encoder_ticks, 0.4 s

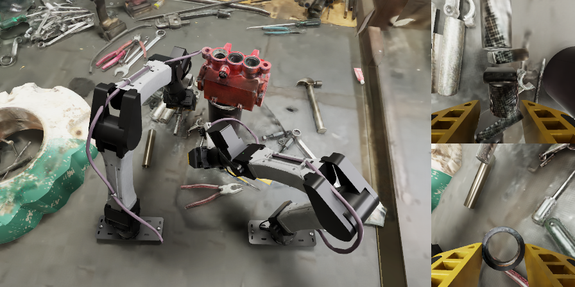R joints 45 74 32 -3 -12 32, 213 34 99, 33 64 -69, 41 -76 -51, 39. L joints -17 116 93 -56 3 -10, 414 98 99, 19 -11 -98, -14 -99 8, 39. Camera -183 -32 854, 51 1 -86, 3 -100 0
2560,2893,2411,2014,1908,2408,39,1858,3363,3110,1416,2087,1939,39

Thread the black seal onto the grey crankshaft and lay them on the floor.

2447,2695,2259,2173,1750,2710,0,1926,3094,2936,1337,2025,1615,0
